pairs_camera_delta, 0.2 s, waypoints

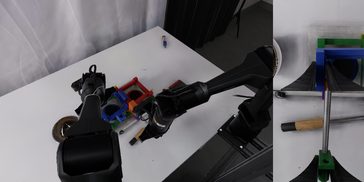R 71 155 660, -7 53 85, 78 -50 38, 16. L -159 62 707, -16 40 90, 77 -52 37, 14. Camera 697, 0 -61 -79

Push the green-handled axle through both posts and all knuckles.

R: position x=+0 y=+0 z=+0 grip=-15 | L: position x=-2 y=+6 z=+9 rotation rx=-3.2 ry=+1.9 rz=-1.4 grip=-14
